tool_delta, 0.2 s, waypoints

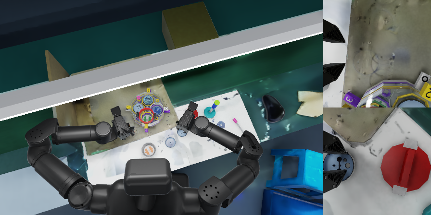R 141 1308 294, -1 100 0, 89 1 -46, 31. L -191 1233 242, 0 100 -1, 91 0 42, 41. Camera 1329, 0 95 32, 100 -1 0

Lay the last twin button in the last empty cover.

R501500498500500500498 L500500500500500500501
